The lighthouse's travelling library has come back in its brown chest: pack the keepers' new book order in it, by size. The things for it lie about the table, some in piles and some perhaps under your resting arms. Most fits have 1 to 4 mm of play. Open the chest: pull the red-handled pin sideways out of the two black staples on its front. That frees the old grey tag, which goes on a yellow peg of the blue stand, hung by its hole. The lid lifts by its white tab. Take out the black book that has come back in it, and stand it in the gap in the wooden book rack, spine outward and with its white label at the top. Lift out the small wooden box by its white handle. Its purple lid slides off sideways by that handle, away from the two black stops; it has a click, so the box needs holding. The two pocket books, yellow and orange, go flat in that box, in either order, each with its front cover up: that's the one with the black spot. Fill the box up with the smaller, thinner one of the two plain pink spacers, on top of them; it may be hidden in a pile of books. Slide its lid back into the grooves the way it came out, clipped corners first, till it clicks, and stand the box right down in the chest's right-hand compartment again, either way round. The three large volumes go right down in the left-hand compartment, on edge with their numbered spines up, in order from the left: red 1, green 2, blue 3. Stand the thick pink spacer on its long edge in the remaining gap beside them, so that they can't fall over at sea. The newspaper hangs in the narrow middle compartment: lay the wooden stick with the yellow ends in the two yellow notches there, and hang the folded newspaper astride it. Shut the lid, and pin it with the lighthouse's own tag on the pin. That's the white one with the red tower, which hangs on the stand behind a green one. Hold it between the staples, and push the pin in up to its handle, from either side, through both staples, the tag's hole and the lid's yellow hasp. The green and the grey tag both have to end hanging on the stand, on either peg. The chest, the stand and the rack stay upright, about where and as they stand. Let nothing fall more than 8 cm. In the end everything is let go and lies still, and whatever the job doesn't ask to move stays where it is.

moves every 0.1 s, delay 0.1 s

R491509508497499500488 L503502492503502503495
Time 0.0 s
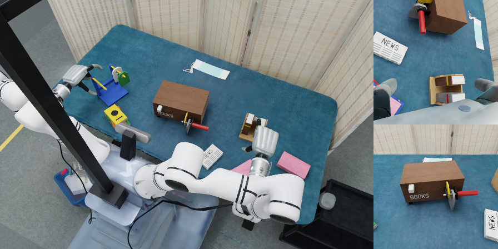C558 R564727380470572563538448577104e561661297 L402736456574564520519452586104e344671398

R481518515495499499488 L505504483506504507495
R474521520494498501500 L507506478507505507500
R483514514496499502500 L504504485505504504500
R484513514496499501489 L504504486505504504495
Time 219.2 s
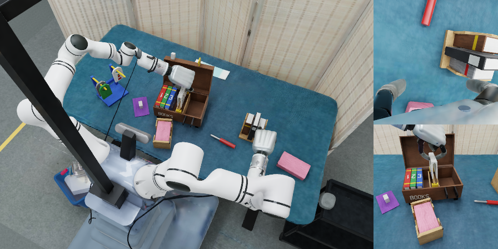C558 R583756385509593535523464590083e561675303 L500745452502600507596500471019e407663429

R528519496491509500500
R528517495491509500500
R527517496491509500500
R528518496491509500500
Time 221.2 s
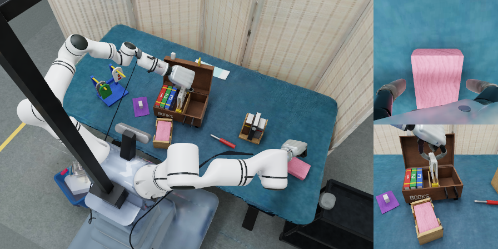C558 R618775377514598490557500582083e563676321 L500745452502600507596500471019e407663429

hold
hold
hold
hold
hold
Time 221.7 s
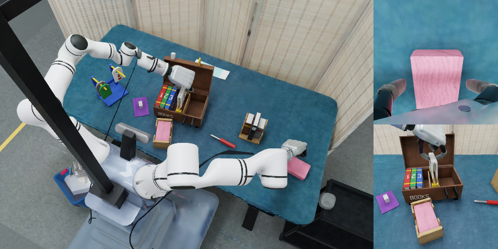C558 R618775378514599490557500582083e563676322 L500745452502600507596500471019e407663429

hold
L500501501500501499490
L500502502501502498490
L500505501
L500506500
L500507500
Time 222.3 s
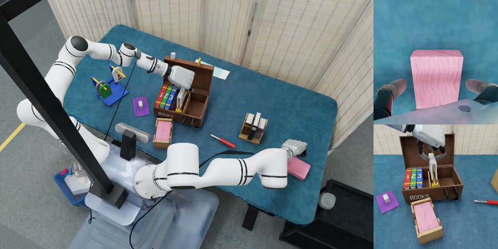C558 R618775378514599490557500582083e563676322 L500747453503600508595499469019e407665429

L500507500
L501504502
L502502504
L501502502503500499490
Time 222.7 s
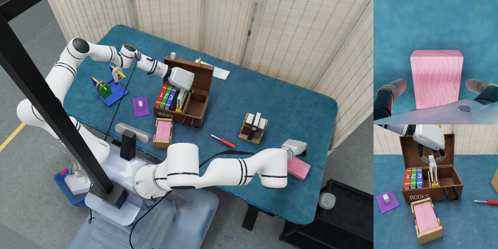C558 R618775378514599490557500582083e563676322 L500749454504600508595499469019e407667429

L500504496506501498490
L499504496506500498490
L499502498506499498490
L500503498503499499490
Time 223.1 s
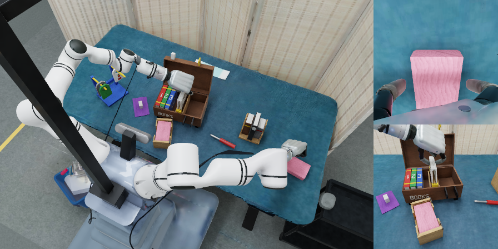C558 R618775378514599490557500582083e563676322 L500751452506598518595500468019e405669429

L499506499
L500505501
L500506501
L500506500
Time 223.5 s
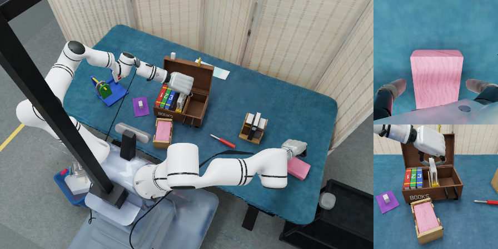C558 R618775378514599490557500582084e563676322 L500753452506598518595500469019e403671429

L500506499
L501506500
L501506500
L500505500
